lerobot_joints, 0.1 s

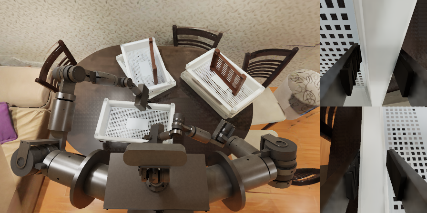R joints 136 -90 -144 -92 41 82 -3, 225 107 146, 7 66 -75, 100 -10 1, 26. L joints -20 84 75 -82 2 -27 77, 497 80 115, -4 -37 -93, 100 -9 -1, 31. Camera -126 -25 1325, 45 2 -89, 2 -100 -2
{"right_j1.pos": 135.8, "right_j2.pos": -90.3, "right_j3.pos": -144.1, "right_j4.pos": -92.0, "right_j5.pos": 40.9, "right_j6.pos": 82.1, "right_j7.pos": -2.7, "right_grip.pos": 27, "left_j1.pos": -19.8, "left_j2.pos": 83.6, "left_j3.pos": 75.4, "left_j4.pos": -81.6, "left_j5.pos": 2.1, "left_j6.pos": -27.3, "left_j7.pos": 77.2, "left_grip.pos": 32}

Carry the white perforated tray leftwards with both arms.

{"right_j1.pos": 135.5, "right_j2.pos": -92.0, "right_j3.pos": -144.6, "right_j4.pos": -90.4, "right_j5.pos": 39.3, "right_j6.pos": 81.0, "right_j7.pos": -2.2, "right_grip.pos": 0, "left_j1.pos": -20.7, "left_j2.pos": 82.1, "left_j3.pos": 75.6, "left_j4.pos": -83.9, "left_j5.pos": 3.0, "left_j6.pos": -26.2, "left_j7.pos": 78.1, "left_grip.pos": 0}
